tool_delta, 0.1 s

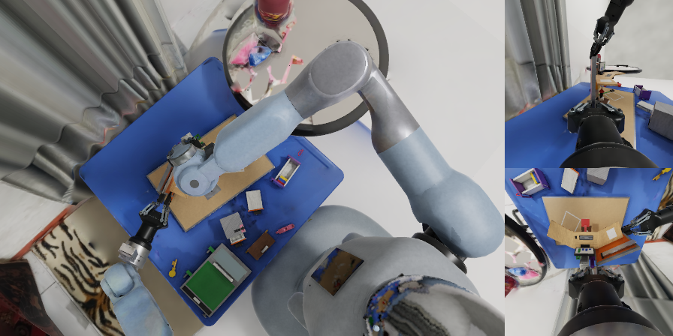R -198 1083 234, -29 87 40, -80 0 -59, 19. L -248 1217 122, 39 25 89, 92 -1 -40, 10. Camera 1304, 0 99 15, 100 0 0

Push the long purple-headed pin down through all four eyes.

R500500500500500500509 L500500500500500500490
